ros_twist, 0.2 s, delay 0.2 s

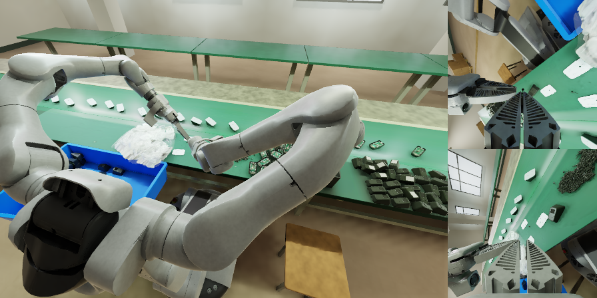R 458 46 164, 62 55 -57, -32 -48 -82, 16. L 480 86 170, -9 -65 -76, 56 60 -57, 2. Camera -82 -273 751, 67 21 -71, 30 -95 1

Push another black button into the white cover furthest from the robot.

right_twist: {linear: {x: 0.092, y: -0.096, z: -0.060}, angular: {x: 0.28, y: 0.25, z: -0.60}}
right_gripper: {position: 0.017}
left_twist: {linear: {x: 0.018, y: -0.012, z: -0.042}, angular: {x: 0.18, y: -0.09, z: -0.01}}
left_gripper: {position: 0.000}
